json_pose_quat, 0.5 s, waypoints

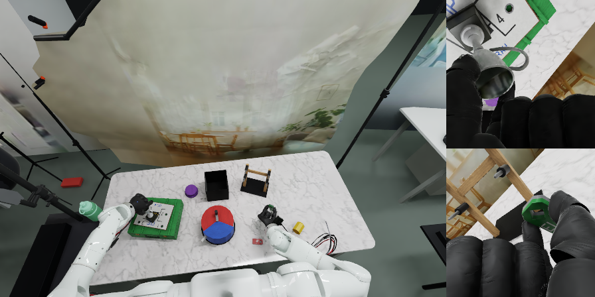R 424 -300 101, 70 -64 -33, -56 -77 32, 27, tips 4 -117 200, 3 -157 198, -9 -122 125, 3 -126 100, 12 -120 79. L 452 400 214, 0 0 -100, 96 -29 0, 37, tips -25 116 220, -21 161 201, -22 124 120, -8 125 110, 5 126 101. Camera -46 -7 1296, 62 -4 -78, -10 -99 -3
{"right": {"position": [0.424, -0.300, 0.101], "rotation": [0.298, 0.798, -0.162, 0.497], "gripper": 0.027, "thumb": [0.004, -0.117, 0.200], "index": [0.003, -0.157, 0.198], "middle": [-0.009, -0.122, 0.125], "ring": [0.003, -0.126, 0.100], "little": [0.012, -0.120, 0.079]}, "left": {"position": [0.452, 0.400, 0.214], "rotation": [0.002, -0.803, -0.596, 0.000], "gripper": 0.037, "thumb": [-0.025, 0.116, 0.220], "index": [-0.021, 0.161, 0.201], "middle": [-0.022, 0.124, 0.120], "ring": [-0.008, 0.125, 0.110], "little": [0.005, 0.126, 0.101]}}

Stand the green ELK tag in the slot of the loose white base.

{"right": {"position": [0.421, -0.315, 0.097], "rotation": [0.292, 0.805, -0.180, 0.485], "gripper": 0.009, "thumb": [0.003, -0.117, 0.200], "index": [0.002, -0.158, 0.199]}, "left": {"position": [0.453, 0.398, 0.238], "rotation": [0.001, -0.803, -0.596, -0.001], "gripper": 0.000}}
